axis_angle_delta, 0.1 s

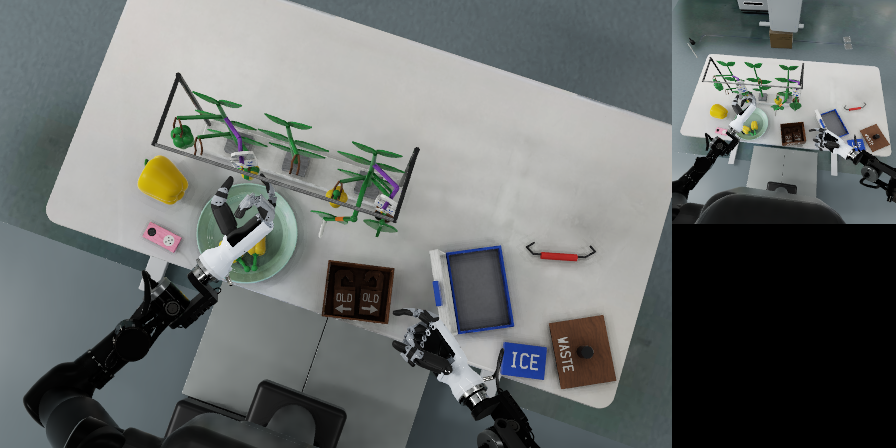R 312 -109 228, 18 89 41, 70 18 -69, 64, tips -27 106 190, -29 188 206, -38 125 157, -59 130 148, -79 136 140. L 463 226 236, 90 43 2, 43 -90 1, 46, tips 9 109 197, 10 187 203, 23 127 151, 45 133 146, 66 138 140. Camera 279 -9 1560, 12 5 -99, 35 -94 0

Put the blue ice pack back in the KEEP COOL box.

right position: -0.7 -1.6 -0.7; rotation: -0.81 -0.53 0.26 9.8; gripper: 7.2; thumb: 0.0 0.0 0.0; index: 0.0 0.0 0.0
left position: 0.0 0.0 0.0; rotation: 0.56 0.81 -0.20 0.1; gripper: 5.1; thumb: 0.0 0.1 0.0; index: 0.0 -0.1 0.0
